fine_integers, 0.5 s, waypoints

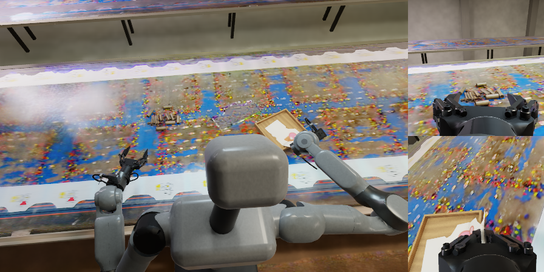R 450 -512 146, 52 -44 -73, -82 -49 -30, 9. L 417 344 214, 94 -23 -25, -24 -97 0, 89. Camera -156 43 1164, 54 -2 -84, -7 -100 -2
45029,-51207,14554,23866,-15416,11132,866,41677,34365,21422,23549,-2959,18264,8940

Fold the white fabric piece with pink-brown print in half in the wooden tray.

47134,-50028,15717,23914,-15237,11073,0,41677,34366,21422,23549,-2959,18265,8940
